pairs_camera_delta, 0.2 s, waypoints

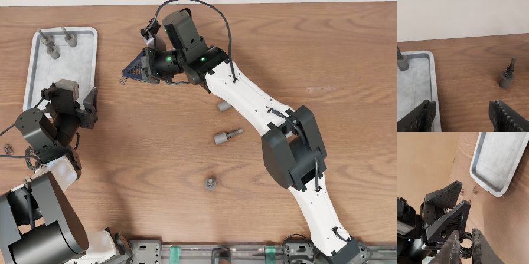R -168 -142 798, -92 15 37, 38 4 92, 13. L -287 -104 832, 21 -80 56, 98 19 -10, 42. Camera 888, -2 -32 -95

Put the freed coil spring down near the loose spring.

R: grip=-13 | L: position x=+62 y=+49 z=-30 rotation rx=-0.2 ry=+4.8 rz=+13.6
